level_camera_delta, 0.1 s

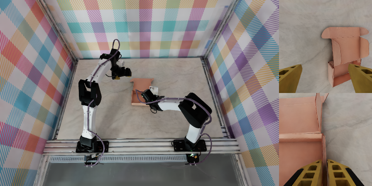R 78 927 495, 0 76 66, 100 4 -4, 6. L -124 841 625, 36 92 14, 93 -36 -5, 81. Camera 963, -1 86 50, 100 1 0

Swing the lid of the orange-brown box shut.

R499498501500500500494 L504523490479506478504
